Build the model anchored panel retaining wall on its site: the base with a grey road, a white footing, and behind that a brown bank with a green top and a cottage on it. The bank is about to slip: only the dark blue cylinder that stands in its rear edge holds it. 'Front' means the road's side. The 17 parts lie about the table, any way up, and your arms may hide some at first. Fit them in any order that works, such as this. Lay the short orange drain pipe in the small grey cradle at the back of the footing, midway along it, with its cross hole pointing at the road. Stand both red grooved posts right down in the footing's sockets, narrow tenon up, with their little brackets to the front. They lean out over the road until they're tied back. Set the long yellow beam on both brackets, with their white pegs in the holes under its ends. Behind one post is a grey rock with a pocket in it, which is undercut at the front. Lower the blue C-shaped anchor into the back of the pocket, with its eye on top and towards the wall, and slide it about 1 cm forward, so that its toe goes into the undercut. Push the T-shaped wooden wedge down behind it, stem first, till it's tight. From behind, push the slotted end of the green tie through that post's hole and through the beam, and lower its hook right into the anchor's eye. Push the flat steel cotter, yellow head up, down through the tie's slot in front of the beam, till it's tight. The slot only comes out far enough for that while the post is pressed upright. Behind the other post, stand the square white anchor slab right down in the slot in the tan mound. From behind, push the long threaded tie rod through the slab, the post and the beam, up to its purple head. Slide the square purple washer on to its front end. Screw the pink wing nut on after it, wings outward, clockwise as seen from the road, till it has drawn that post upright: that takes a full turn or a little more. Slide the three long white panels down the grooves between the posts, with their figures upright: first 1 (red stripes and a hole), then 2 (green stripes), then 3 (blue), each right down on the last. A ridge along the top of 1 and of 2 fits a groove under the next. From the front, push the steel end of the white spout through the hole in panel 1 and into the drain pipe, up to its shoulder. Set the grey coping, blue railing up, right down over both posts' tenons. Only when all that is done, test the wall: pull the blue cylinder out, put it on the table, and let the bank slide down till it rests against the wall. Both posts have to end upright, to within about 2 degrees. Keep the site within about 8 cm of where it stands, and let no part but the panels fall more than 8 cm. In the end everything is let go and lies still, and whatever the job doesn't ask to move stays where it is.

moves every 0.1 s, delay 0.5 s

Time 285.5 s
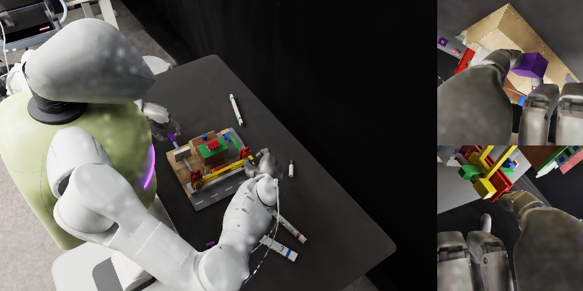C553 R531724407470564570410506456024e496670293 L457738440537586465581488557020e338682457

L502500497e503498507
L502500497
L502499497
L500500500
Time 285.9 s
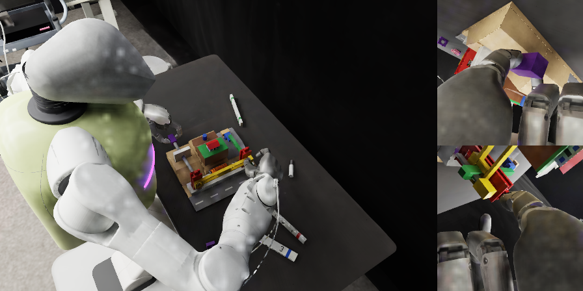C553 R531724407470564570410506456024e496670293 L457738439537586465581487557020e338683456

L500500500
hold
hold
hold
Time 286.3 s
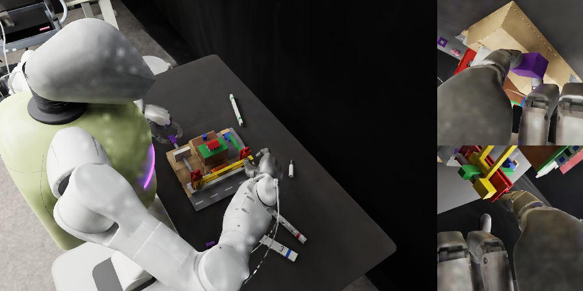C553 R531724407470564570410506456024e496670293 L458738438537586466581487557020e339682458

L501500498
L502500497
L502500497
L501500497
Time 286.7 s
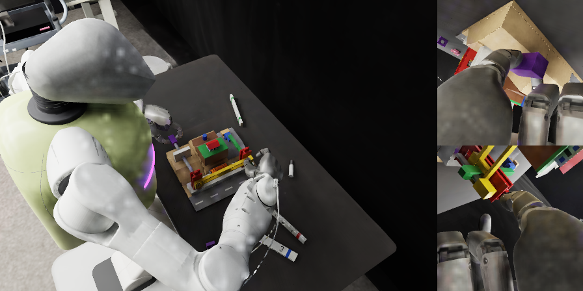C553 R531724407470564570410506456024e496670293 L458738438537586466581487557020e339683458

L501500497
L502500497
L502500497e504499506
L501500497e504497507
L501500497
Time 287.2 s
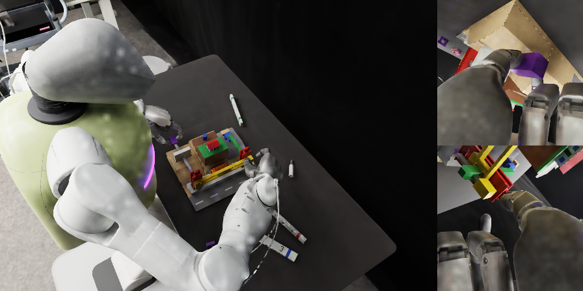C553 R531724407470564570410506456024e496670293 L459738437538586465581487557020e340683457

L501500497
L502500497
L502500496
L501500496
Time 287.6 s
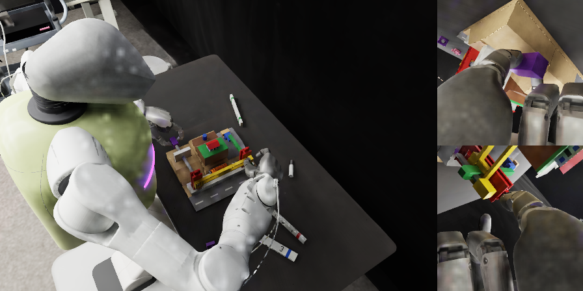C553 R531724407470564570410506456024e496670293 L459738436538586465581487557020e340684458

L501500497
L502500497e504500504
L501500497e504499505
L501500497
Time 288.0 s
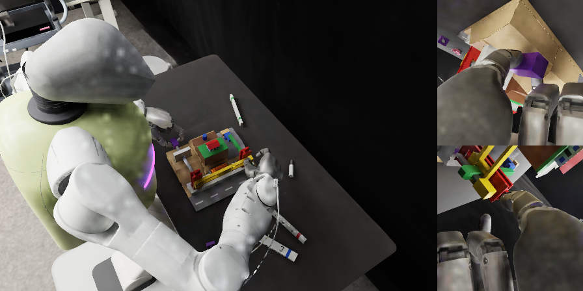C553 R531724407470564570410506456024e496670293 L460738434538586465581487557020e341684458

L501500496
L502500496
L502500496
L501500496
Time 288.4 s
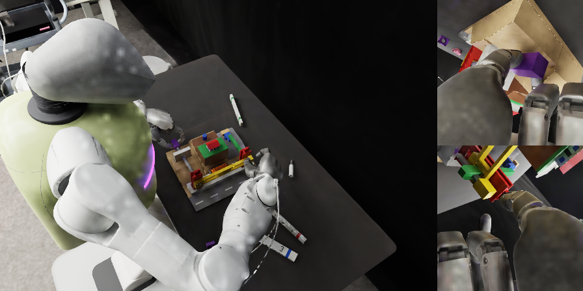C553 R531724407470564570410506456024e496670293 L461738433538586466581487557020e342685458

L501500497501500501490
L501500496
L501500497
L501500497
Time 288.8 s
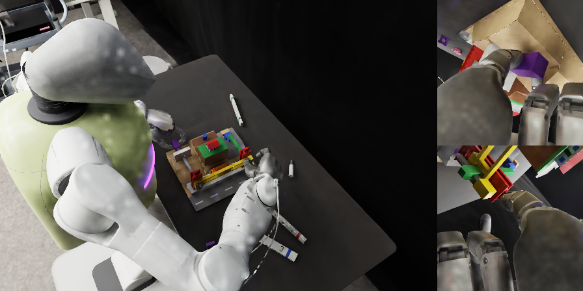C553 R531724407470564570410506456024e496670293 L461738432538586466581487557020e343685458

L501500496
L502500496
L502500496
L501500497e503500503
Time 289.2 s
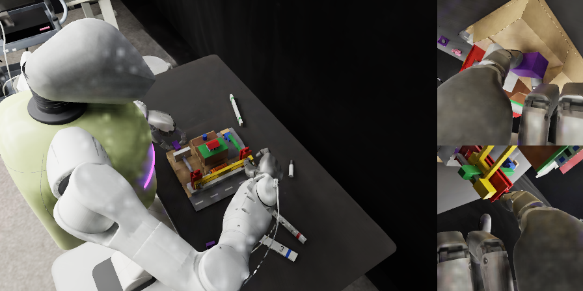C553 R531724407470564570410506456024e496670293 L462738431537587466581487557020e343687458

L501501497e503500503
L501500496
L501500497
L501501498
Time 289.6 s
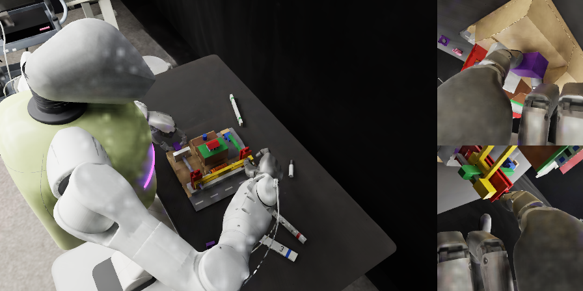C553 R531724407470564570410506456024e496670293 L463737429537586466581487557020e344688457

L501501498
L500500498
L500500497
L501500497
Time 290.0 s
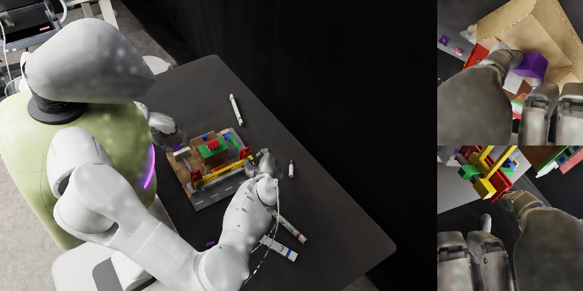C553 R531724407470564570410506456024e496670293 L464737428537586466581487557020e345688458

L501501497
L501501498
L500500498
L500500498
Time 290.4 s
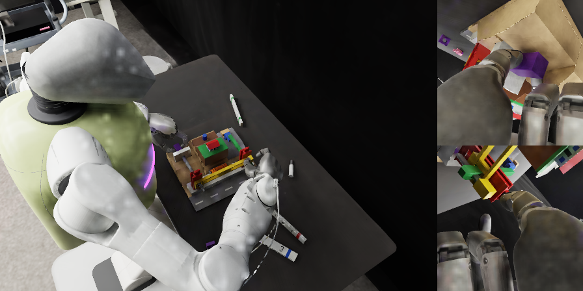C553 R531724407470564570410506456024e496670293 L464737427537586466581487557020e345689457

L501501497
L500501498
L500500500
hold
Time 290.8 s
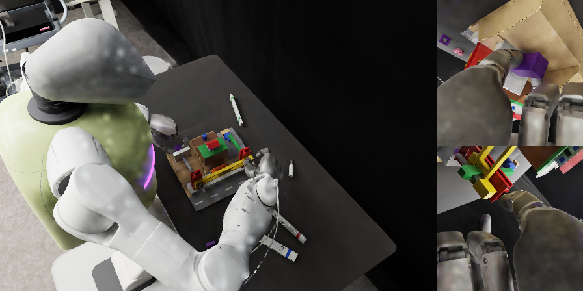C553 R531724407470564570410506456024e496670293 L465737426537586466581487557020e346690457

hold
hold
R500485500
R500470500
